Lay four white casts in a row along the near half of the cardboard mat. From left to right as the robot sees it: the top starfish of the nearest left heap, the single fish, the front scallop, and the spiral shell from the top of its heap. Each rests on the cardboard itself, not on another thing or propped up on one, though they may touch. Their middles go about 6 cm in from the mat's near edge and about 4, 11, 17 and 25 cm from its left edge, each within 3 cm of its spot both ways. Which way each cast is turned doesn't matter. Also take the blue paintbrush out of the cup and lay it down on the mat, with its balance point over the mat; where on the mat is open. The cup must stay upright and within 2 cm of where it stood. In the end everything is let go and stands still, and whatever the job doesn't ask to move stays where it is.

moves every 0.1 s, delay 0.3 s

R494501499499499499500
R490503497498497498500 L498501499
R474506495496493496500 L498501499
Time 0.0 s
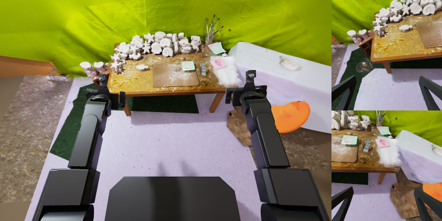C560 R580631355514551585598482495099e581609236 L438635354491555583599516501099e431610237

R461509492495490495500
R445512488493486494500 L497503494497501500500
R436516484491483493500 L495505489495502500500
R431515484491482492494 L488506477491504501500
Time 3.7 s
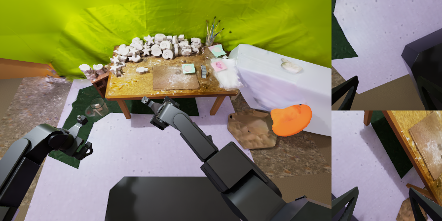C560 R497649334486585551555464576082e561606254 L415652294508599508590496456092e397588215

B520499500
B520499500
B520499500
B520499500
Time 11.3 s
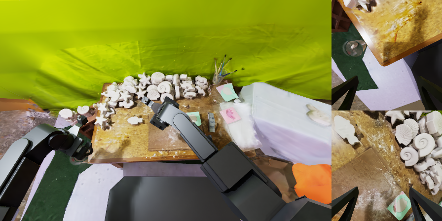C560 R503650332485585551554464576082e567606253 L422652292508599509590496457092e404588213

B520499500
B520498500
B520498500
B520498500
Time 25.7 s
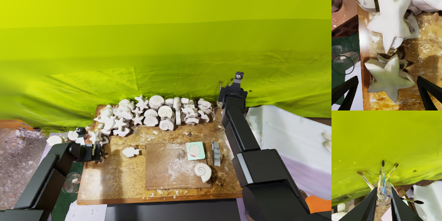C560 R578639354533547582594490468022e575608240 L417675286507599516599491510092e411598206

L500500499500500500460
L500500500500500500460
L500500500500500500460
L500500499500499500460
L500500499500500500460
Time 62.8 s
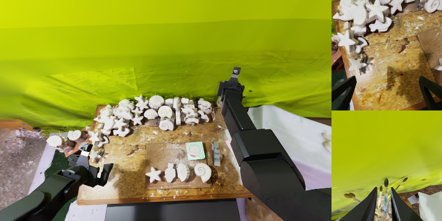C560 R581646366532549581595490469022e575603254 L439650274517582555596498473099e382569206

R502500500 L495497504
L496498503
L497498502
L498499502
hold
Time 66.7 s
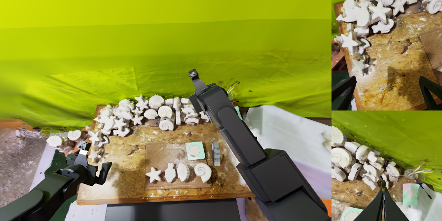C560 R534627330500582558586470542002e581606243 L437649275516582555596499473099e381568207

R449541466481481492500
R450542468482481492500
R452542468482482491500
R451543466481482491500
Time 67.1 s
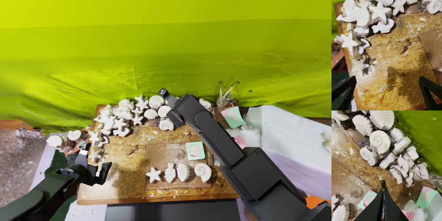C560 R513638317496593536568476569002e572606246 L437649275516582555596499473099e381568207

R455542469484483492500
R461540473486485492500
R474537479489490493500e472488522
R481534484492493495500e477487522
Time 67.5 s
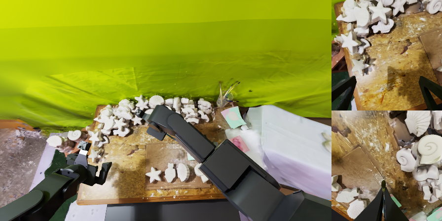C560 R494654305500599511546490588002e559605253 L437649275516582555596499473099e381568207

R495531493497495495500
R499519495498498497500e492494510 Le500500499
R500517496
R498509501e496494509 Le500500500
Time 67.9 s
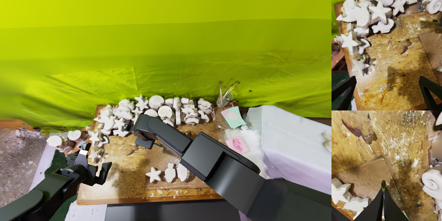C560 R484667298505600499533499594002e549601261 L437649275516582555596499473099e381568207

R500504500e498494510 Le500501500
R497509499
R499509501e496494508 Le500500500
R503506499e498495508 Le500501500
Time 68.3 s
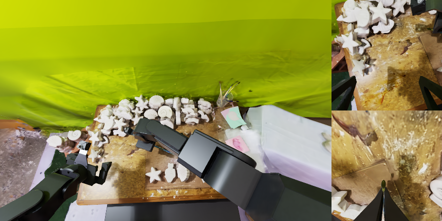C560 R484673297507600497533501594002e547599264 L437649276516582555596499473099e381568207

Re500495508 Le500501500
Re501494509 Le500500500
hold
R504501502
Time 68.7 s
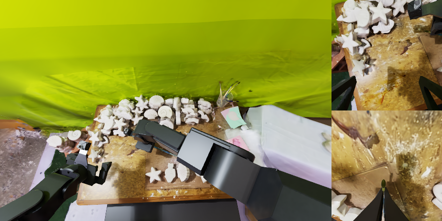C560 R483675296507600496533501594002e546597267 L437649276516582555596499473099e381568207

R503502500
hold
hold
hold
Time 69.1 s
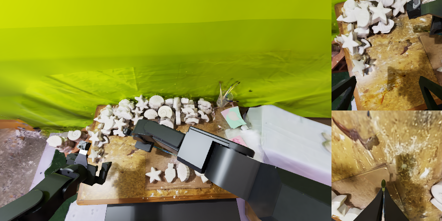C560 R483675297507600497532500595002e546596269 L437649276516582555596499473099e381568207

hold
hold
hold
hold
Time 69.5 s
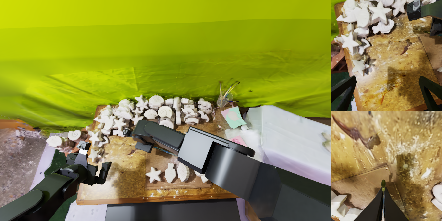C560 R483675297507600497532500595002e546596269 L437649276516582555596499473099e381568207

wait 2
R501502500
R502503500
R505508500
R508513500
R512516500
R513517499
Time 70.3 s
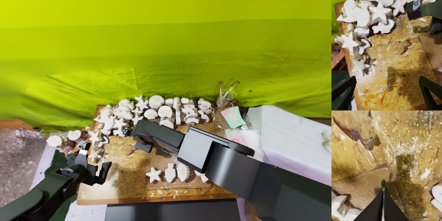C560 R482675297506600498532500595002e546596269 L437649276516582555596499473099e381568207

R511514499
R509510499
R505505500e499497505
R502502500e499497505
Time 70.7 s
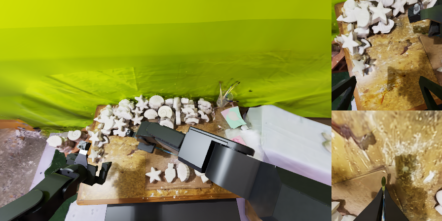C560 R485680297505600498532501595002e546596269 L437649276516582555596499473099e381568207

R503501501
R503502500
R503502500
R502502499
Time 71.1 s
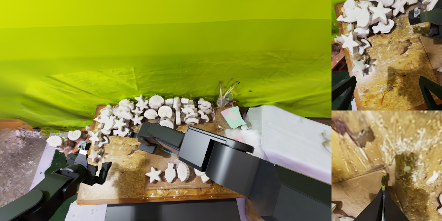C560 R485681297506600497532501595002e545595270 L437649276516582555596499473099e381568207

hold
hold
hold
hold
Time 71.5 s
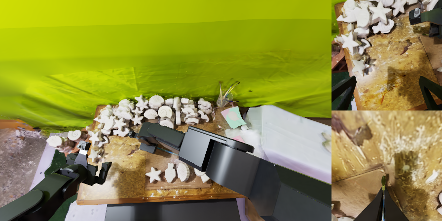C560 R486682297507600497532500595002e545595271 L437649276516582555596499473099e381568207

R500500499499499500526
R500500500499499501526
R500500500500500501519
hold
hold
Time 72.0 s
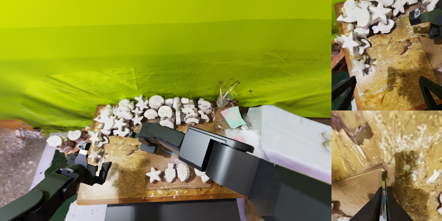C560 R486682297507600497531501595016e545595271 L437649276516582555596499473099e381568207

R498499500
R498499500
R498494500
R498490500
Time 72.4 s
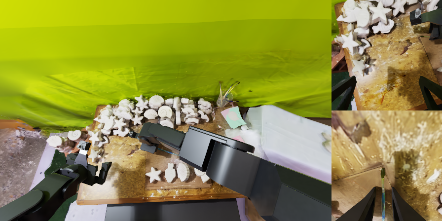C560 R487682297507600497531500595026e546595271 L437649276516582555596499473099e381568207

R501479499501501502500
R504472498501503502500
R515468493504506507509
R525467489506509509509
R543472483508513511516
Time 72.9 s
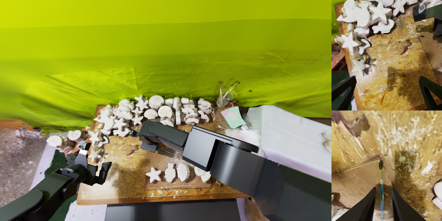C560 R489677298510600498532499595026e551596270 L437649276516582555596499473099e381568207

R552476483510516512512
R558477480511518513519e577502450
R560477480512519513513e572495446
R561476482512518513519
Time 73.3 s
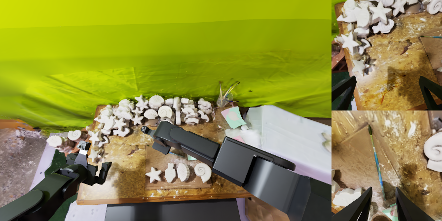C560 R504668294501600506548494587041e574600259 L437649276516582555596499473099e381568207

R561476481512519513513
R563477481511520512519
R563478480511520511513
R564479482511520510518
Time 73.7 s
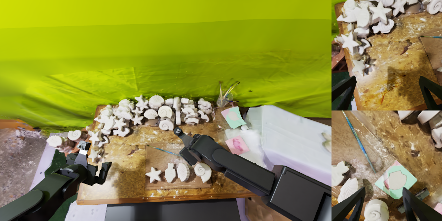C560 R530661287489596524572491569064e601598238 L437649276516582555596499473099e381568207

R564480481510519511512
R558482484509516508515
R551485486507514506510e522468460
R531488492505509505508e511480472
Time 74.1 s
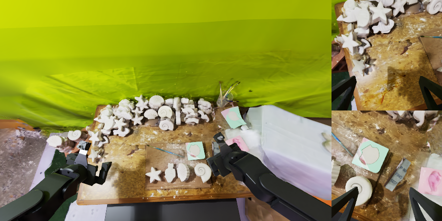C560 R556654280483588544590496544086e621587216 L437649276516582555596499473099e381568207

R521492495503506503500
R509494499502503502500
R504495502
R499497500
